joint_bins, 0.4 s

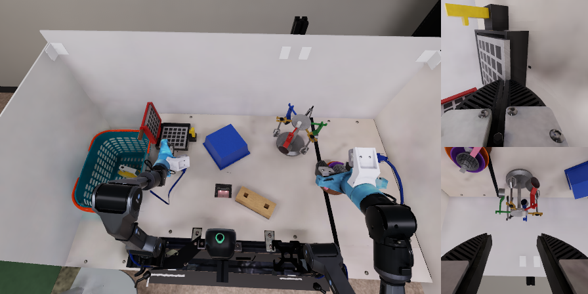R joints 3 41 -67 -4 70 3, 208 -286 483, 77 -2 -63, 1 100 -2, 63. L joints -4 97 -30 -4 -27 92, 409 274 198, 82 0 -57, -57 0 -82, 0. Camera -89 29 1077, 50 3 -86, 4 -100 -1

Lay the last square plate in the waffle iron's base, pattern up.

128 128 128 128 128 128 170 128 134 118 128 132 128 0
